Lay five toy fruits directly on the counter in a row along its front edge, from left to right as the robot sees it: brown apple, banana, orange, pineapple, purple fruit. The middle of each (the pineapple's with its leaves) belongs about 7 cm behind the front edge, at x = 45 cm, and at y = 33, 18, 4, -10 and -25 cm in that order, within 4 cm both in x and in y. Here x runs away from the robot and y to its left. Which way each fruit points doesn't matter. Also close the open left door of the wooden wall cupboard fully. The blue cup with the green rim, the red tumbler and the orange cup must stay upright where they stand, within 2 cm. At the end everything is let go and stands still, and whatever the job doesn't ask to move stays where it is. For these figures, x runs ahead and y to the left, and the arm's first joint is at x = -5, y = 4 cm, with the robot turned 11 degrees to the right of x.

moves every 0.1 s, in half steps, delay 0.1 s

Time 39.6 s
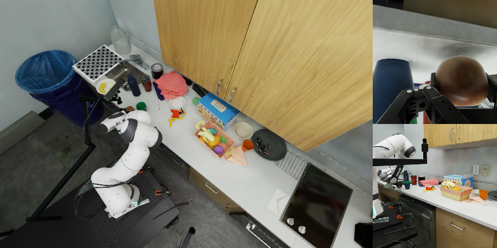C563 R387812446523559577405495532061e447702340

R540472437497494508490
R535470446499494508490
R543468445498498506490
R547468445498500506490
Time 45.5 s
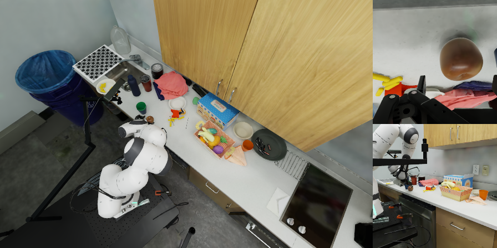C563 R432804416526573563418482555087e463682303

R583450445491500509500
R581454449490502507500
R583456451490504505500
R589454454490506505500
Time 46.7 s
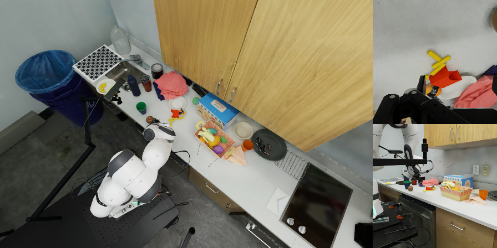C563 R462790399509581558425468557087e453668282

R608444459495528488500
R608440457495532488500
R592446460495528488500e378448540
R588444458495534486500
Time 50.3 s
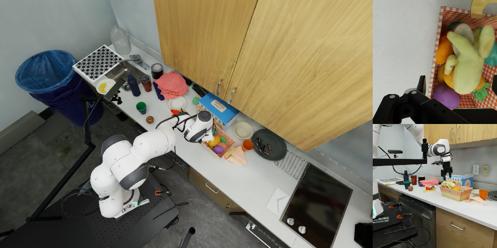C563 R537777369511599512559484579087e444665295

R509462515504508500500
R507462516504508500500
R507462516504508500500
R505466514502506500500
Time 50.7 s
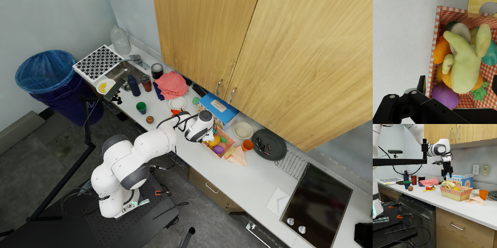C563 R538776370511599512561484578087e444665295

R501474510
R496484506
R494492500
R496498494
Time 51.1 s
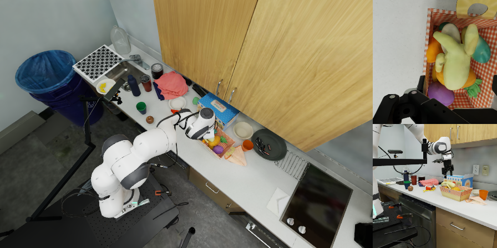C563 R539773372511599513562483576087e444665295

R496498492
R497498492
R496498494
R496498494
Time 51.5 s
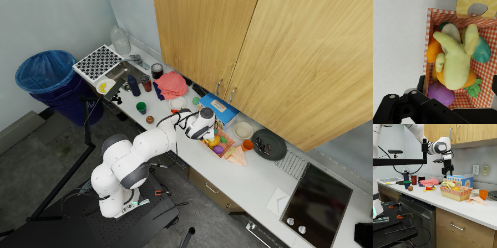C563 R539773372511599513562483576087e444665296

R494500496
R494500496
R496502496
hold
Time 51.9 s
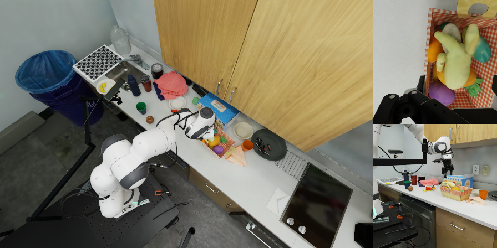C563 R539772372511599513562483576087e443665295

hold
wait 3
R508526507
R513554513
R517574517
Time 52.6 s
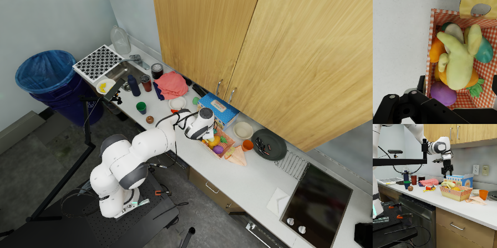C563 R538773371511599512562484576087e444665295

R521584521
R525582522
R525562518
R525552518
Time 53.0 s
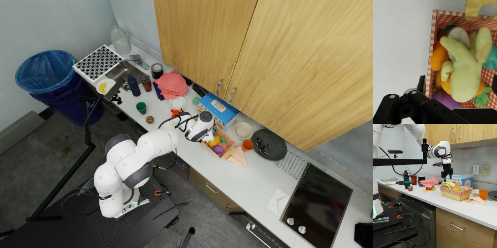C563 R538782372509599513563484576087e447667297

R525542516
R525538516
R525536518
R525536518
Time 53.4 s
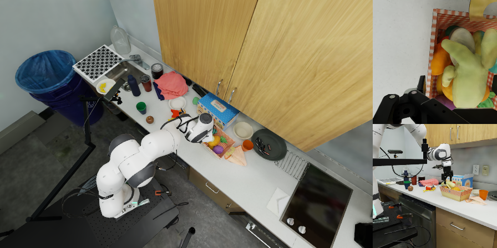C563 R538787373509599513563484576087e449669297

R525538518
R527538518
R527536518
R527530516
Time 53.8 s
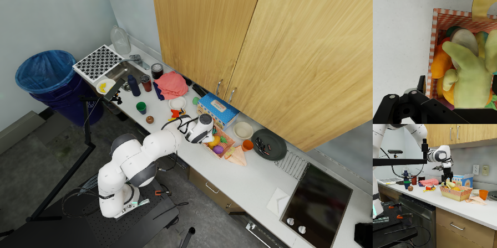C563 R538790373509599513563484576087e451670298

R525524516
R525518516
R525516516
R525516516
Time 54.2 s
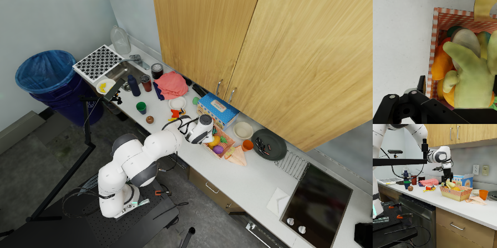C563 R539791373509599513563484576087e452670298

R525516516
R521516517
R515514513
R508508507
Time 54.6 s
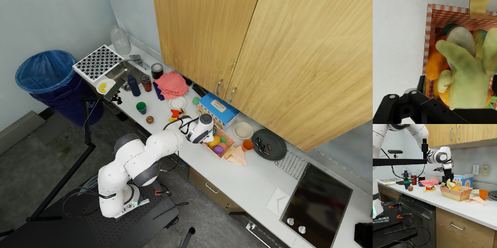C563 R541792374511599513562483576087e453672299

R504502502
R500496498
R498494498
R496494496
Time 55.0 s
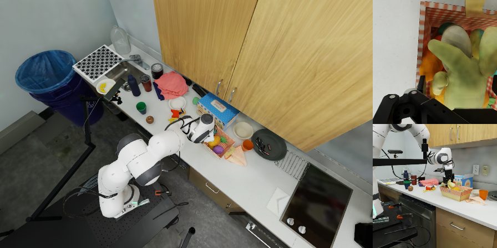C563 R542794375511599513562483576087e455673300

R496494496
R494496496
R494496496
R496496496
R494496496
R494496496
R496496496500502500460
R496496496500502500460
R494498496500502500460
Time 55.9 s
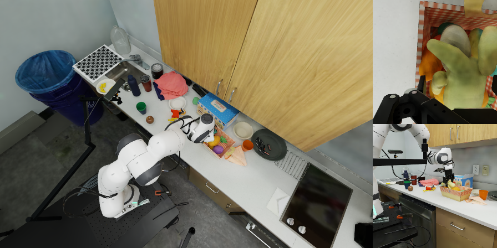C563 R542793376511599513563483576079e455673300

R494498496500500500460
R494500496500500500460
R496500496500500500460
R498480498500500500460
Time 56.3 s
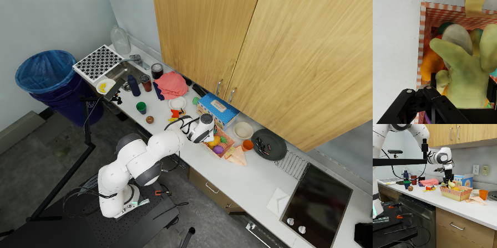C563 R542793375511599513563483576061e455673300

R500460500
R500434500500498500490
R496416498500496502490
R470424504500494504490
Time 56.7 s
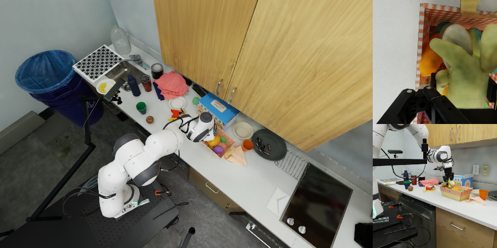C563 R542788375513598512562482576061e452671299

R449440511502490504490
R423470517502490506490
R405494518502488506490
R399504518502490506490
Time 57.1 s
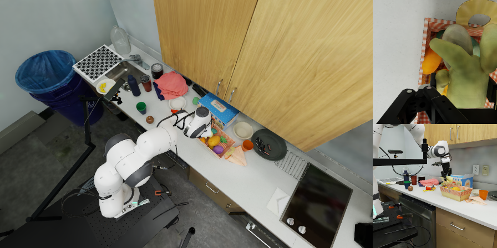C563 R535779377513598512559483579061e446666297

R401506518504490506490
R403504522506492504490
R405502522506494504490
R405500524506494502490
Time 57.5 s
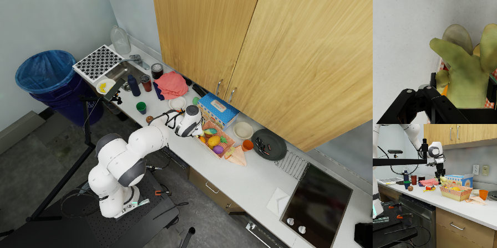C563 R520781380511599512554484582061e439663296

R405498524506494502490
R405496526506494502490
R406496528506494502490
R406494528506494502490
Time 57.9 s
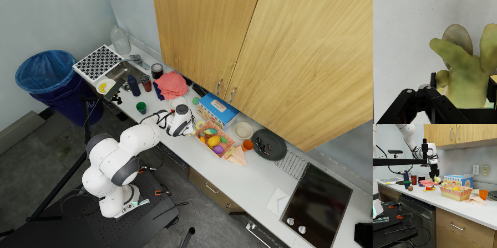C563 R506782383510599512551484585061e433660296

R408494530506496502490
R408494530504496502490
R408494530504494502490
R406492532506494502490
